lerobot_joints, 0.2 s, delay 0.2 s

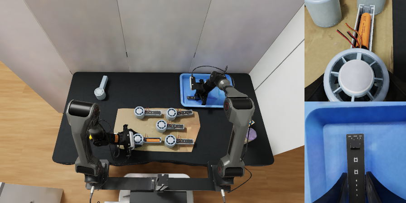R joints 2 129 -91 18 56 -97, 435 -232 25, 1 26 -96, 100 -2 1, 20. L joints -9 116 -10 64 -58 13, 162 110 30, 14 -79 -60, -99 -17 0, 59. Camera -110 30 1013, 46 1 -89, 2 -100 0
{"right_j1.pos": 1.7, "right_j2.pos": 129.1, "right_j3.pos": -91.3, "right_j4.pos": 17.7, "right_j5.pos": 55.9, "right_j6.pos": -97.1, "right_grip.pos": 20, "left_j1.pos": -9.5, "left_j2.pos": 116.4, "left_j3.pos": -10.4, "left_j4.pos": 63.6, "left_j5.pos": -57.7, "left_j6.pos": 13.4, "left_grip.pos": 59}

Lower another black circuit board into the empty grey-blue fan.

{"right_j1.pos": 10.2, "right_j2.pos": 116.2, "right_j3.pos": -80.2, "right_j4.pos": 16.5, "right_j5.pos": 54.6, "right_j6.pos": -88.1, "right_grip.pos": 14, "left_j1.pos": -9.5, "left_j2.pos": 116.4, "left_j3.pos": -10.4, "left_j4.pos": 63.6, "left_j5.pos": -57.7, "left_j6.pos": 13.4, "left_grip.pos": 17}
